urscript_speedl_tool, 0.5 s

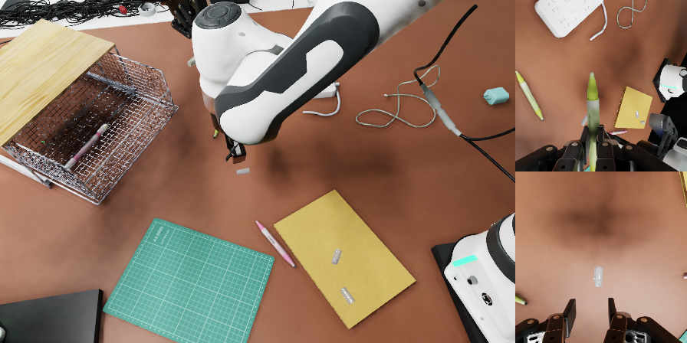R -70 624 443, -2 100 3, 26 3 -96, 40. L -121 470 634, 54 71 -45, 59 -71 -39, 12. Camera 716, -2 85 53, 100 3 0

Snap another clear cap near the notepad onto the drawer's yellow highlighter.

speedl(in_tool([0.001, 0.001, 0.019, -0.01, 0.01, 0.01]), a=5) # right
rq_move(141) # right
speedl(in_tool([0.000, 0.000, 0.000, 0.00, 0.00, 0.00]), a=5) # left
rq_move(255) # left
